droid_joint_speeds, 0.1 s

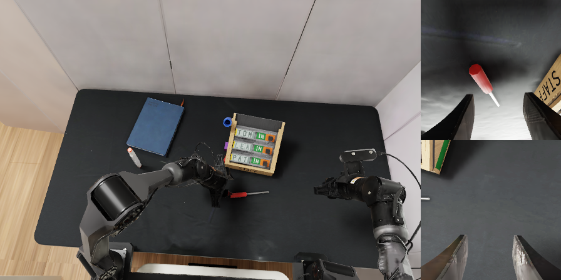R joints -10 63 -46 6 58 -22, 234 -324 202, 33 6 -94, 17 -99 0, 40. L joints -44 113 -61 -46 26 -90, 255 -34 64, 5 -50 -87, 99 -6 9, 44. Camera -15 18 1012, 41 2 -91, 5 -100 1

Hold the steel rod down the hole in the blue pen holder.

[0.00, 0.00, 0.00, 0.00, 0.00, 0.00, 0.59, -0.24, 0.15, -0.09, -0.39, -0.25, -0.27, 0.56]
